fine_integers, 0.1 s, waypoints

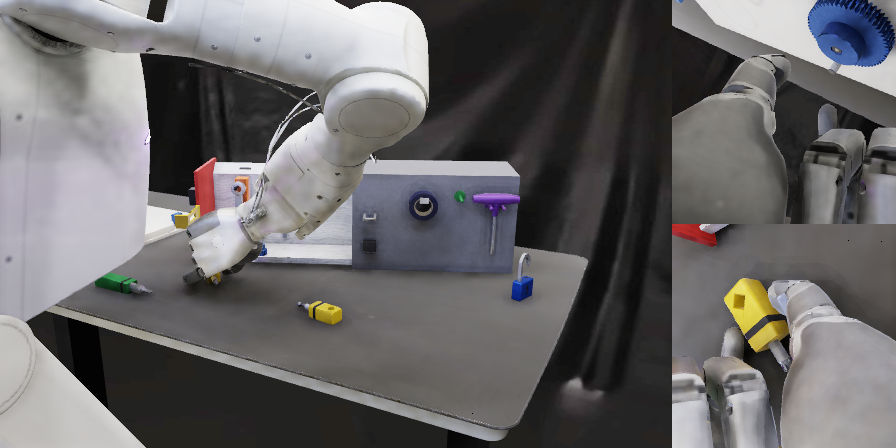R 344 -35 16, 54 63 -56, 76 -65 -1, 35, tips -45 -77 198, -42 -119 196, -23 -77 97, -3 -80 91, 15 -86 82. L 541 435 65, 31 -55 -78, 87 48 0, 41, tips -46 74 199, -44 123 199, -20 77 100, 0 78 93, 19 82 85. Camera -416 -695 397, 84 46 -29, 48 -87 0
34410,-3517,1650,-22459,-10242,-11960,3543,-4542,-7700,19784,-4181,-11904,19605,-2298,-7736,9745,-276,-7966,9094,1495,-8645,8159,54138,43506,6487,12806,21709,-4468,4117,-4571,7406,19909,-4379,12290,19889,-2029,7661,9984,8,7842,9340,1927,8244,8509

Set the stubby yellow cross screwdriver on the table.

34389,-3478,1664,-22341,-10370,-11918,0,-4151,-8585,19431,-3962,-11304,19425,-2295,-7730,9751,-276,-7966,9094,1491,-8651,8154,54118,43530,6434,12690,21736,-4425,4417,-4517,7519,19881,-4343,12189,19866,-2029,7661,9984,8,7842,9340,1927,8244,8509
